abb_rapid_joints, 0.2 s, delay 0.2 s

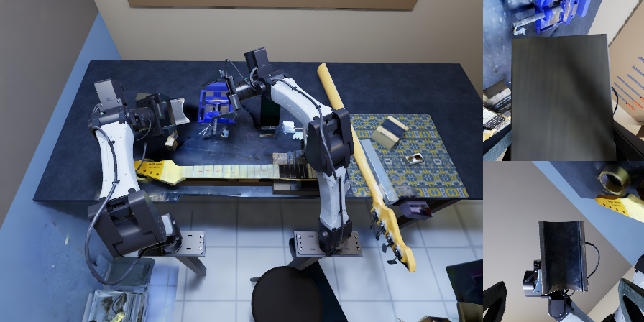R joints 28 122 107 -27 -70 98, 377 129 261, -21 95 -23, -69 -31 -65, 98. L joints 20 72 66 -48 52 -83, 322 229 271, 62 -61 -50, 72 19 66, 69. Camera -178 38 873, 49 -1 -87, 0 -100 1
T_ROB_R: MoveAbsJ [27.7,121.8,107.5,-27.1,-69.9,98.4], vmax, fine, tool0;
T_ROB_R: g_MoveTo 98.2;
T_ROB_L: MoveAbsJ [20.3,72.2,66.5,-48.1,51.6,-83.1], vmax, fine, tool0;
T_ROB_L: g_MoveTo 69.4;

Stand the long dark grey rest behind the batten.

T_ROB_L: MoveAbsJ [15.7,67.2,61.3,-36.0,54.2,-97.5], vmax, fine, tool0;
T_ROB_L: g_MoveTo 50.2;
